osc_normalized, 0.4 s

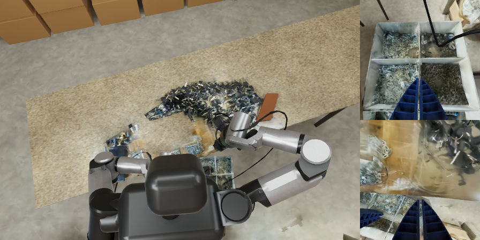R 275 -254 54, 12 5 -99, 38 -92 0, 4. L 159 -169 -32, -5 -68 -73, -100 7 0, 2. Camera -19 -43 1171, 37 -2 -93, -9 -100 -2

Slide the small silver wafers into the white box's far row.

[0.039, -0.123, 0.069, 0.026, -0.064, -0.001, 0.95, -0.138, -0.050, -0.007, 0.013, -0.001, -0.253, 1.00]
